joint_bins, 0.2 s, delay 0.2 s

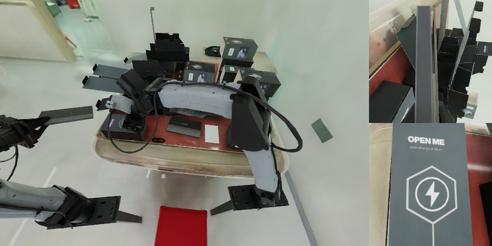R joints 57 124 107 -34 -4 -28, 302 175 138, 28 57 -77, 96 -15 24, 98. L joints 58 82 46 -28 69 -29, 278 464 169, 88 -35 -32, 31 -10 95, 12. Camera -68 0 567, 61 -8 -79, -8 -100 4

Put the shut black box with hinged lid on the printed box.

127 135 128 135 126 129 255 128 128 128 128 128 128 0
